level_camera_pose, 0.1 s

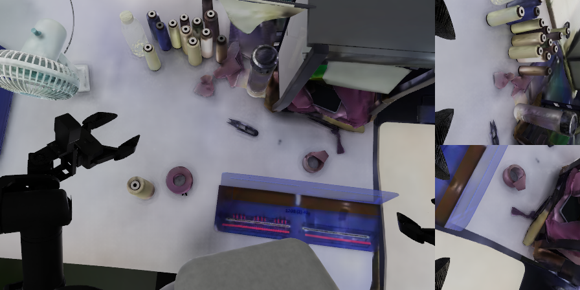R 486 788 47, -19 83 52, 94 0 33, 92. L -241 803 263, 57 55 61, 75 -3 -66, 84. Camera 980, 0 97 25, 100 0 0
R622697262481583552594500533092 L440701316557555561575497434084

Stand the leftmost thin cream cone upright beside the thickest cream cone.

L441705333552553568582493443084
